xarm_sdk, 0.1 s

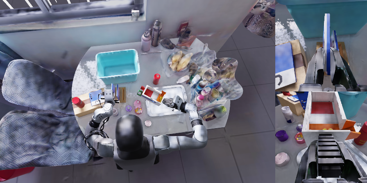R 261 -215 167, 48 81 -35, 86 -52 -1, 22. L 352 129 148, 86 -7 -50, -9 -100 0, 8. Camera -21 -20 1068, 37 -2 -93, -8 -100 -1
right.set_servo_cartesian([260.6, -215.1, 166.9, -177.6, -69.7, 56.7])
right.set_gripper_position(229)
left.set_servo_cartesian([352.2, 129.4, 148.4, -179.6, -59.8, -5.3])
left.set_gripper_position(84)

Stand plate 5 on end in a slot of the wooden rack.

right.set_servo_cartesian([260.7, -214.9, 166.9, -177.6, -69.6, 56.8])
right.set_gripper_position(0)
left.set_servo_cartesian([358.1, 133.2, 148.3, -179.1, -60.8, -4.0])
left.set_gripper_position(0)
